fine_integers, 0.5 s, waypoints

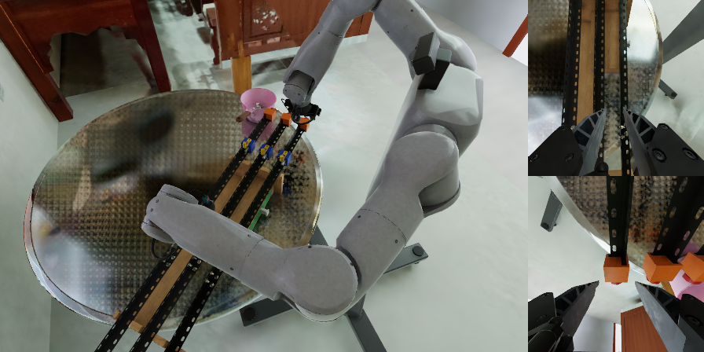R 370 -276 142, 0 -44 -90, 100 -1 1, 55. L 408 368 200, -1 -31 -95, -100 0 1, 25. Camera 120 640 940, 26 -56 -78, -91 -42 0
36984,-27629,14230,19824,19540,-4532,5540,40813,36828,19954,20442,-20473,3118,2518

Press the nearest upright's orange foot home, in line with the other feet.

36807,-27528,14131,19811,19555,-4558,5574,41045,36914,20453,20528,-20475,3387,2550
